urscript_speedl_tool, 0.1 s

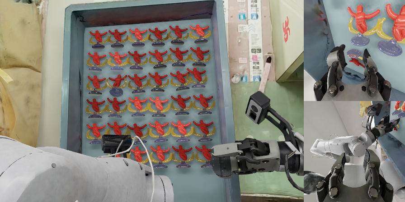R 53 649 39, -100 0 0, 0 94 -34, 46. L -190 849 -11, -44 89 10, 90 43 4, 42. Camera 897, -10 97 23, 99 11 0

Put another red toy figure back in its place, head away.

speedl(in_tool([0.000, 0.000, 0.000, 0.00, 0.00, 0.00]), a=5) # right
rq_move(158) # right
speedl(in_tool([0.000, -0.004, -0.046, 0.00, 0.00, 0.00]), a=5) # left
rq_move(168) # left
